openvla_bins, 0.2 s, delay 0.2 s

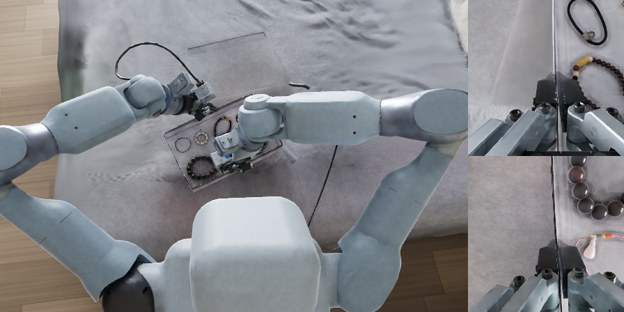R -9 46 1059, -22 44 87, -45 -84 30, 2. L -56 -143 1122, 53 0 85, 46 84 -29, 3. Camera 1107, 1 -35 -94

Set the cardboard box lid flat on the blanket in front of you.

124 139 127 128 139 157 0 148 139 127 127 139 156 0
